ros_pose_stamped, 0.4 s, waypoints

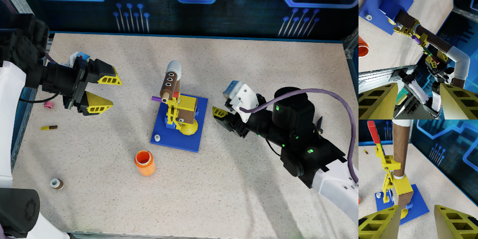R 358 -61 241, 61 70 -38, 79 -56 25, 39. L 334 186 311, 10 -81 -58, 53 -45 72, 50. Camera 34 34 826, 43 1 -90, 4 -100 1
right_pose: {position: {x: 0.3579, y: -0.0613, z: 0.2410}, orientation: {x: -0.701, y: -0.444, z: -0.535, w: 0.157}}
right_gripper: {position: 0.0390}
left_pose: {position: {x: 0.3344, y: 0.1855, z: 0.3108}, orientation: {x: 0.847, y: 0.268, z: -0.082, w: 0.452}}
left_gripper: {position: 0.0503}

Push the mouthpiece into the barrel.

right_pose: {position: {x: 0.4029, y: -0.1078, z: 0.2070}, orientation: {x: -0.813, y: -0.357, z: -0.440, w: 0.136}}
right_gripper: {position: 0.0387}
left_pose: {position: {x: 0.3268, y: 0.2506, z: 0.2506}, orientation: {x: 0.892, y: 0.311, z: -0.003, w: 0.328}}
left_gripper: {position: 0.0501}
